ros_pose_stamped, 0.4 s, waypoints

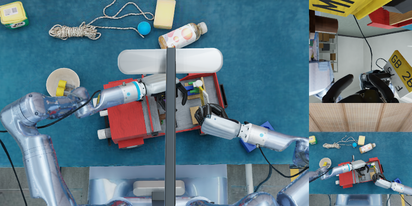R 334 -146 198, 65 19 -73, -21 97 7, 5, tips -26 101 102, -48 107 128, -53 87 95, -55 85 65, -70 83 53. L 329 -61 188, -72 -62 -31, 65 -76 1, 24, tips 20 100 114, 44 116 137, 38 76 82, 48 75 63, 62 70 51. Camera 49 14 1346, 25 0 -97, 0 -100 0
right_pose: {position: {x: 0.3336, y: -0.1465, z: 0.1984}, orientation: {x: -0.089, y: 0.927, z: 0.070, w: 0.359}}
right_gripper: {position: 0.0050}
right_thumb: {thumb_x: -0.0260, thumb_y: 0.1010, thumb_z: 0.1024}
right_index: {index_x: -0.0485, index_y: 0.1068, index_z: 0.1278}
right_middle: {middle_x: -0.0525, middle_y: 0.0870, middle_z: 0.0951}
right_ring: {ring_x: -0.0551, ring_y: 0.0848, ring_z: 0.0649}
right_little: {little_x: -0.0704, little_y: 0.0827, little_z: 0.0530}
left_pose: {position: {x: 0.3292, y: -0.0614, z: 0.1882}, orientation: {x: 0.759, y: 0.278, z: -0.550, w: 0.209}}
left_gripper: {position: 0.0236}
left_thumb: {thumb_x: 0.0202, thumb_y: 0.1005, thumb_z: 0.1136}
left_index: {index_x: 0.0441, index_y: 0.1160, index_z: 0.1370}
left_middle: {middle_x: 0.0382, middle_y: 0.0760, middle_z: 0.0824}
left_ring: {ring_x: 0.0483, ring_y: 0.0746, ring_z: 0.0633}
left_little: {little_x: 0.0624, little_y: 0.0701, little_z: 0.0512}

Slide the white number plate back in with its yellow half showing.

right_pose: {position: {x: 0.2959, y: -0.0965, z: 0.2295}, orientation: {x: -0.106, y: 0.817, z: 0.141, w: 0.550}}
right_gripper: {position: 0.0000}
right_thumb: {thumb_x: -0.0260, thumb_y: 0.1010, thumb_z: 0.1025}
left_pose: {position: {x: 0.3379, y: -0.0157, z: 0.2437}, orientation: {x: 0.684, y: 0.188, z: -0.680, w: 0.187}}
left_gripper: {position: 0.0304}
left_thumb: {thumb_x: 0.0203, thumb_y: 0.1004, thumb_z: 0.1138}
left_ring: {ring_x: 0.0482, ring_y: 0.0747, ring_z: 0.0632}
left_little: {little_x: 0.0623, little_y: 0.0702, little_z: 0.0510}
